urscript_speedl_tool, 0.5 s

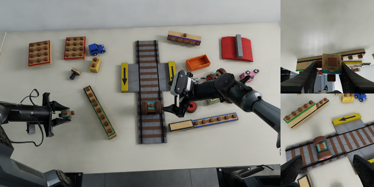R 101 687 320, -66 72 21, 29 -1 96, 100. L -291 762 275, 65 73 22, -23 -8 97, 42. Camera 827, 0 90 43, 100 0 0

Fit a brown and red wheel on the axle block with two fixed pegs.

speedl(in_tool([-0.082, 0.062, -0.105, -0.20, -0.11, 0.23]), a=5) # right
rq_move(0) # right
speedl(in_tool([-0.032, 0.038, 0.010, -0.01, 0.08, 0.45]), a=5) # left
rq_move(255) # left
